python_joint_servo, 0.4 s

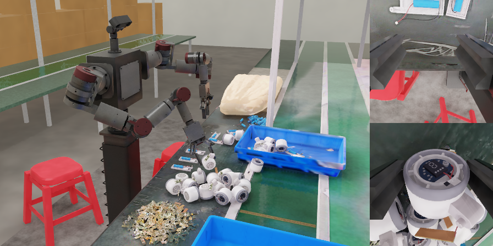R joints 157 -98 -119 -63 9 103 -75, 482 -101 70, 46 -2 -89, 77 50 39, 59. L joints 13 45 -23 -119 -84 102 -88, 335 355 139, 7 1 -100, 1 -100 -1, 51. Camera 932 -1681 863, -32 88 -34, 94 34 0
right.servo_j([2.735, -1.708, -2.071, -1.096, 0.150, 1.806, -1.313])
right.gripper.move(0.059)
left.servo_j([0.231, 0.788, -0.403, -2.082, -1.472, 1.783, -1.534])
left.gripper.move(0.051)

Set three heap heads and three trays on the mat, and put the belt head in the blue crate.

right.servo_j([2.605, -1.603, -1.723, -1.118, 0.399, 1.694, -1.346])
right.gripper.move(0.035)
left.gripper.move(0.053)
